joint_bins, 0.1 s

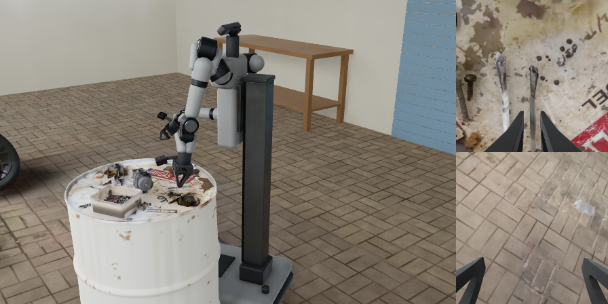R joints 6 15 1 -97 -1 41 1, 579 -295 -87, 71 -17 -68, -1 -97 24, 89. L joints -56 114 -117 -101 102 5 -2, 40 498 17, 14 13 -98, 63 -78 -1, 14. Torso joints 680. Base. Camera -842 2035 794, 38 -86 -34, -92 -40 0

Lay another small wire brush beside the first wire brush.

128 128 128 128 128 128 128 252 128 128 128 128 128 128 127 58 128 128 128 128
